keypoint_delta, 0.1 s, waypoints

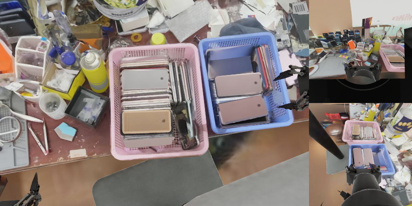R 348 916 281, -48 87 2, -5 -5 100, 79. L -337 859 49, -6 57 82, 100 0 7, 89. Camera 1090, 0 96 27, 100 0 0

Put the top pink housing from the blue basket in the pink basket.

R491504500522502488504509478
